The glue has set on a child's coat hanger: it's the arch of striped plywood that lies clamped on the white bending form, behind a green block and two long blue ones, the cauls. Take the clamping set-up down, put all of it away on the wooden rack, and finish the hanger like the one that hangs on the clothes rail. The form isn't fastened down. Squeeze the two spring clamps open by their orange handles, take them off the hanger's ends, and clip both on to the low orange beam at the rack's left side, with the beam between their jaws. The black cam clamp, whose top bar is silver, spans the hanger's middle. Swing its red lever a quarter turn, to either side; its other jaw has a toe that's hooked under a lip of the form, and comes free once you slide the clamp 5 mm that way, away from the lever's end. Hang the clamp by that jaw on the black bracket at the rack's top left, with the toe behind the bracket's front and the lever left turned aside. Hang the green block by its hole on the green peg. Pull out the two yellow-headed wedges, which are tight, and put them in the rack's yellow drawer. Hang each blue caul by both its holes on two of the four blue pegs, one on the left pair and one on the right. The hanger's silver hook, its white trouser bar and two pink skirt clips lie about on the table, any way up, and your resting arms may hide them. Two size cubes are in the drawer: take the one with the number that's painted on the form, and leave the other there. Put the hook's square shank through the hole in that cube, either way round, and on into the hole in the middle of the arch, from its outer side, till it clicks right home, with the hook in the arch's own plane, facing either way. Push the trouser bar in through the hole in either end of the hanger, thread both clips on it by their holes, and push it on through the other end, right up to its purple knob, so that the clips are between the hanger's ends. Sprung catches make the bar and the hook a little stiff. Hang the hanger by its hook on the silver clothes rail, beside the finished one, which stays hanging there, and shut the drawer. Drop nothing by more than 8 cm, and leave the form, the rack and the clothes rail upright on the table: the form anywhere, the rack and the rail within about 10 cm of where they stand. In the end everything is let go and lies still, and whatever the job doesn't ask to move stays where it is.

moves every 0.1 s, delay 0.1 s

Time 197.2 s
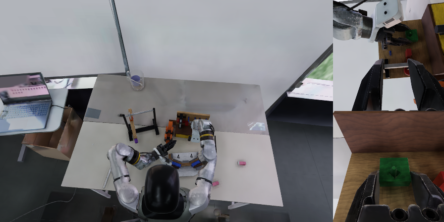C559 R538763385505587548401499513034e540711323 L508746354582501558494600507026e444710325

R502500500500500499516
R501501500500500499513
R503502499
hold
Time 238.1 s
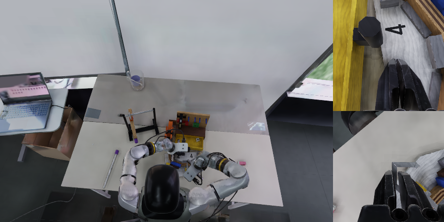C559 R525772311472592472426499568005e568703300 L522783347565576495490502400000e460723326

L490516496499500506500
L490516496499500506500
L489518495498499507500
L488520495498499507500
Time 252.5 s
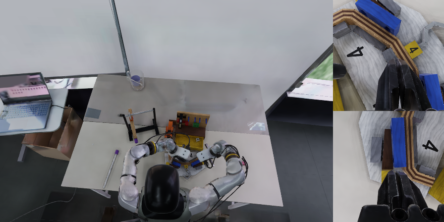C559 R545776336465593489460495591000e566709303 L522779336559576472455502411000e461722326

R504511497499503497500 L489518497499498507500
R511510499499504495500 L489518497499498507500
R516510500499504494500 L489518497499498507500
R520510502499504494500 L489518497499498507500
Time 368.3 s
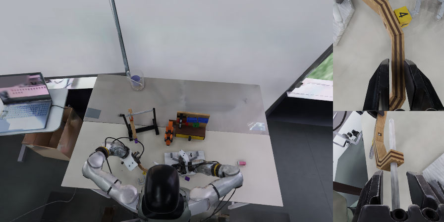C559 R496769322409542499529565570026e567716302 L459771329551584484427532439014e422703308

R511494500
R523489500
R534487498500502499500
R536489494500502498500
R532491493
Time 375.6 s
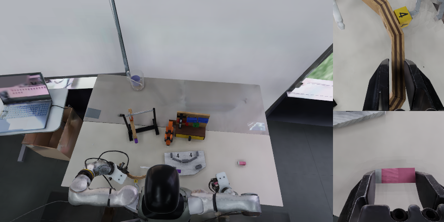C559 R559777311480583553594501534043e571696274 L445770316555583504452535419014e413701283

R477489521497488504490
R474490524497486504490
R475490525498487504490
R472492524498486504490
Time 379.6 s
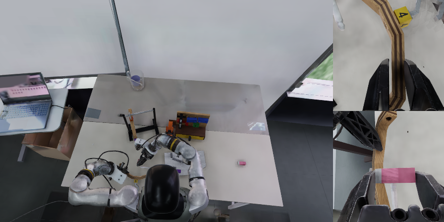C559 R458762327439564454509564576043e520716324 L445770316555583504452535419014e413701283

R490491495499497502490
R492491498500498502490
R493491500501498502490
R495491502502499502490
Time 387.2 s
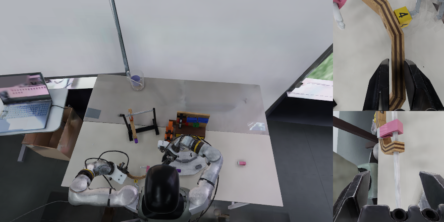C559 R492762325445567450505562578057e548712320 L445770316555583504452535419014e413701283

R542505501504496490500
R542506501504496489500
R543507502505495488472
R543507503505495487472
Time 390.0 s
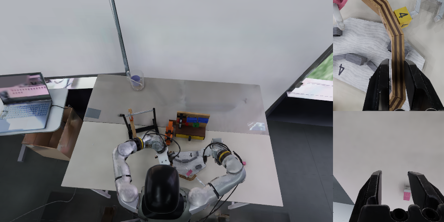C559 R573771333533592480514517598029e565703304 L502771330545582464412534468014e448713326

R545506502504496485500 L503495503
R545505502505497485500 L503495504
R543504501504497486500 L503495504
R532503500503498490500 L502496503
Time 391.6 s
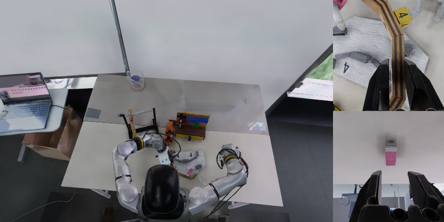C559 R599775336560580496507500600029e567707303 L503770331545582465412535469014e448713326

R508500494498501497500
R508501494498501498500
R508501494
R507501494
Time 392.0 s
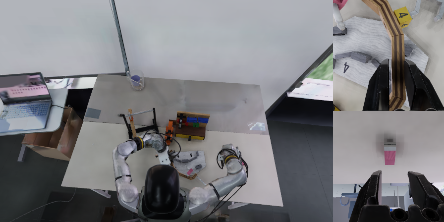C559 R600775336561579495508500600029e567707303 L503770331545582465412535469014e448713326

R505500495
R503500497
R503500498
R502500499
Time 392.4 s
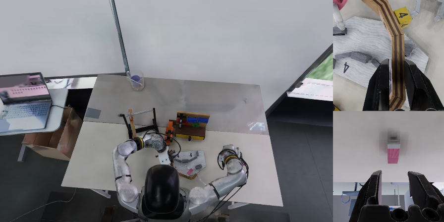C559 R601775335562578494508501600029e567707303 L503770331545582465412535469014e448713326

hold
hold
hold
R500509500
R500516501
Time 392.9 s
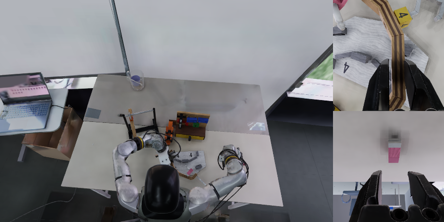C559 R601775335562578494508502600029e567708303 L503770331545582465412535469014e448713326

R499517502501501501500
R499513504
R499511503
R499511502
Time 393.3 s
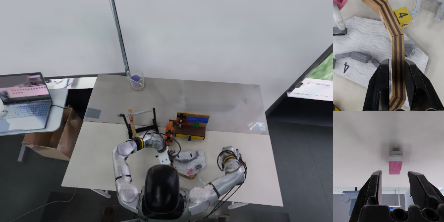C559 R602781335562578494508502600029e566712305 L503770331545582465412535469014e448713326

R498507502
R498506502
R498507501
R499509501
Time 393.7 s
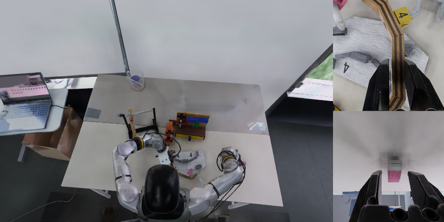C559 R602784335562578494508502600029e565714305 L503770331545582465412535469014e448713326

R499509501
R499506501
R499503501
R498501501
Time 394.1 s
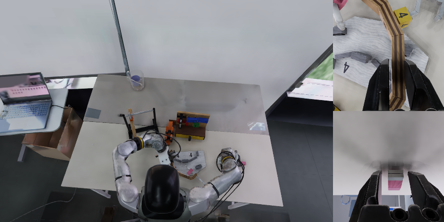C559 R602786335562578494508501600029e564716306 L503770331545582465412535469014e448713326

R498501501
hold
R498501500
hold
hold
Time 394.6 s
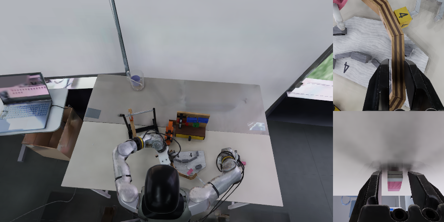C559 R601786335562578494508501600029e564716306 L503770331545582465412535469014e448713326

hold
hold
R500500501501500500472
R500499501501500500472
R500499500500500500485
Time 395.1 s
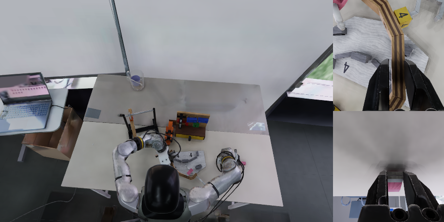C559 R601786335562579495508501600015e564716306 L503770331545582465412535469014e448713326

R500500499500500500486
R501500500500500500486
hold
R500488500
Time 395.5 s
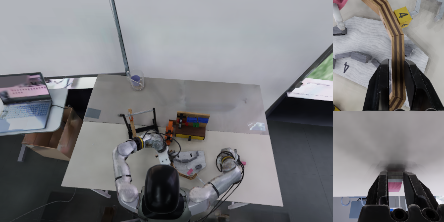C559 R601786335562579495508501600015e565714306 L503770331545582465412535469014e448713326

R499476501
R489476510498496504490
R479484519495493508490
R478491520494492509490
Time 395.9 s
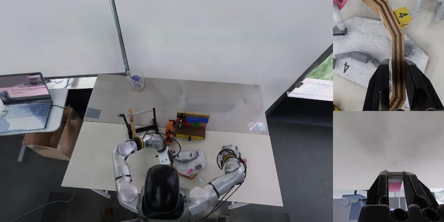C559 R598779339558582495505502600015e565710305 L503770331545582465412535469014e448713326

R472492515494492511490
R464493511494490514490
R469496507496492512490
R467496502495492513490
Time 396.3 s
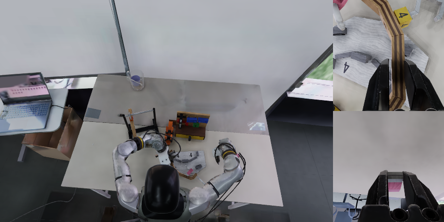C559 R588776343547588495494508600015e564707307 L503770331545582465412535469014e448713326

R462495500494491515490
R468495501496492512490
R466495501496491513490
R461493500495490515490
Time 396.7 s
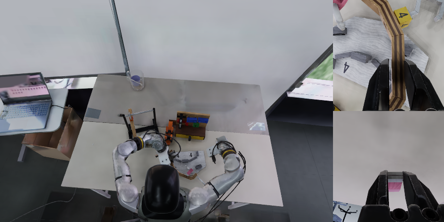C559 R578775343535594493485513598015e564705306 L503770331545582465412535469014e448713326

R466494501496492513490
R465494500495491514490
R461493500495490515490
R465493502496491513490
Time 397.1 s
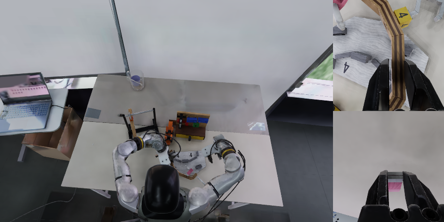C559 R567773342520598490473515595015e564704306 L503770331545582465412535469014e448713326

R463493502496491514490
R458492501495490516490
R465492502496492513490
R464491502496491514490
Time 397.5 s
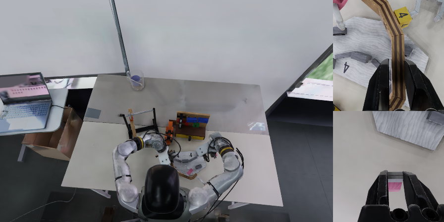C559 R555771342506599485461516591015e563704308 L503770331545582465412535469014e448713326

R460490501496490516490
R465491501497492514490
R464491500496492514490
R459491500495490516490
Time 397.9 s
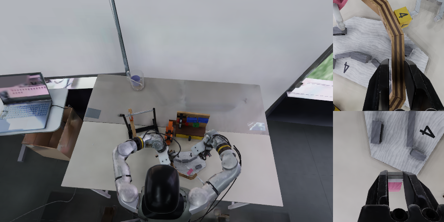C559 R545768341493598480451514586015e561705310 L503770331545582465412535469014e448713326

R465492500496492514490
R465491499496492514490
R460490497495491516490
R464491498496492514490
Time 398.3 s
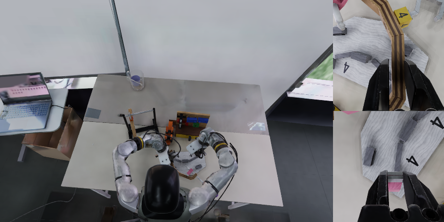C559 R532766341481594472440511579015e558706313 L503770331545582465412535469014e448713326

R468490494496493513490
R471491490496493512490
R470492487496493512490
R473492489497494511490
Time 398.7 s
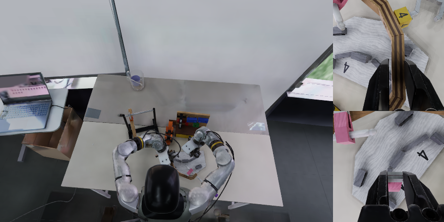C559 R524764338471590466434507574015e557708314 L503770331545582465412535469014e448713326

R480494493498496508490
R485495492499497507490
R488495490499497506490e500492499
R489495489499497505490e501491499
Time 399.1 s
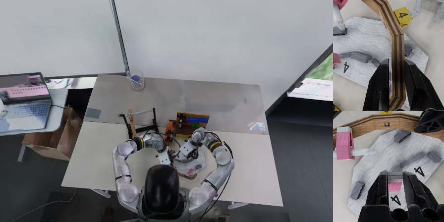C559 R520763335467587463431504572016e557707314 L503770331545582465412535469014e448713326

R491496490499498504490
R493497490499499504490
R492496492500498504490
R492496492500498504490
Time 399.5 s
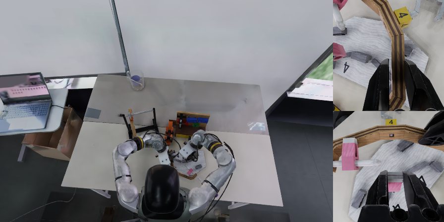C559 R519763331466586462430504571016e557706314 L503770331545582465412535469014e448713326

R493496495500498503490
R495496498
R495497500
R495497500
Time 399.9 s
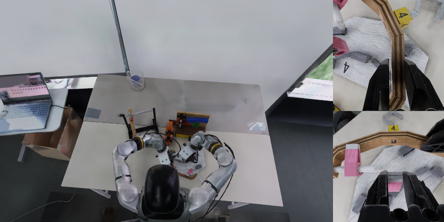C559 R518762330465585461429503570016e558705313 L503770331545582465412535469014e448713326

R496497500
R496497500
R497498501
R498498501
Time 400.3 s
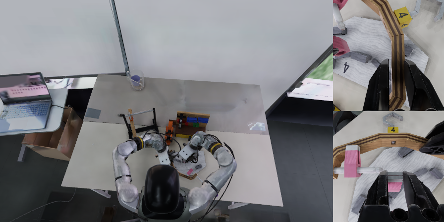C559 R517762330465585461428502570016e558705313 L503770331545582465412535469014e448713326

hold
hold
hold
hold
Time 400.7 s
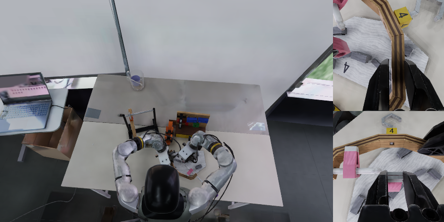C559 R517762330464585461428502570016e558705313 L503770331545582465412535469014e448713326

R496499497502500502490
R493499495503499503490
R493499493503499503490
R494500494503499502490
R497500496
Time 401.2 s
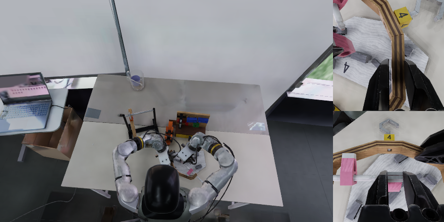C559 R514761328460584464428496569016e559704312 L503770331545582465412535469014e448713326

R499500495
R502501494502499500490
R502501493
R502502495
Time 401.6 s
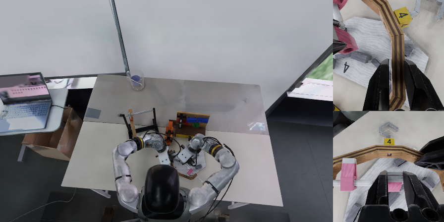C559 R514760327460585465428494569016e560704311 L503770331545582465412535469014e448713326

R502502497
R502502499
R502502499
R503502499
R502502499
R502501499
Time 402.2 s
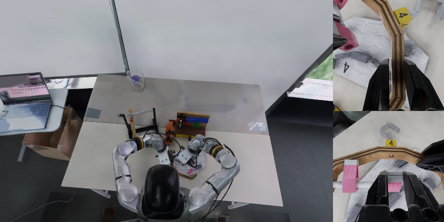C559 R514761326460585465427494568016e560703310 L503770331545582465412535469014e448713326

hold
hold
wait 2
R502500498
R504500496
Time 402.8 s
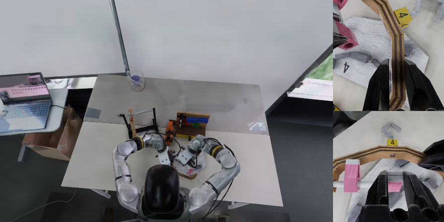C559 R514761326461585465427494568016e561703310 L503770331545582465412535469014e448713326

R506501495
R506501494
R506501492
R506502491
